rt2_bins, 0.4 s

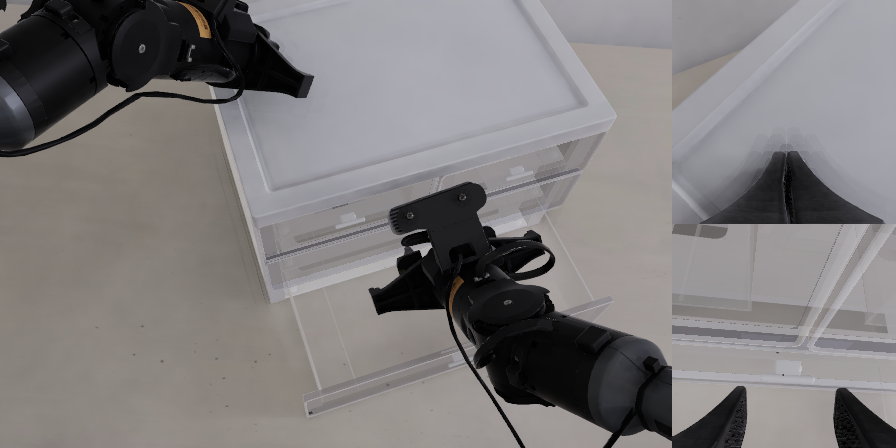R 309 -94 110, 67 18 -72, 39 -91 14, 46. L 437 88 243, 63 -32 -71, -45 -89 0, 0. Camera 7 -19 697, 48 4 -88, 9 -100 0

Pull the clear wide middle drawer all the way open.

0 133 130 126 128 129 129 250 128 128 129 128 128 128 255
